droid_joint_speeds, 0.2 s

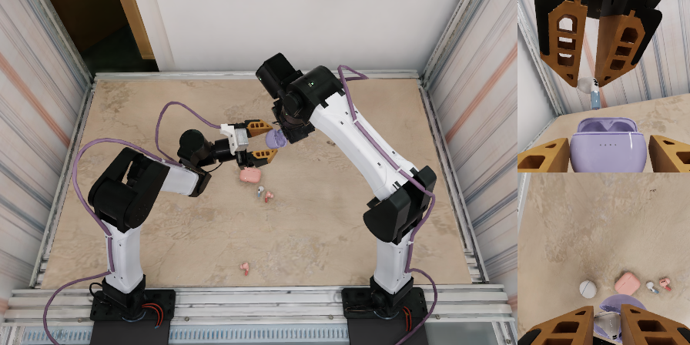R joints 38 110 122 -81 16 100, 358 -80 262, 44 -1 -90, -82 -42 -39, 15. L joints -28 115 51 79 52 1, 345 -33 217, 14 -98 16, -95 -18 -25, 49. Camera -167 -7 962, 49 0 -87, -1 -100 -1

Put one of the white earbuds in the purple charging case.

[-0.01, -0.01, -0.11, 0.10, -0.06, 0.09, 0.88, 0.00, -0.01, -0.01, 0.00, -0.04, 0.00, 0.94]
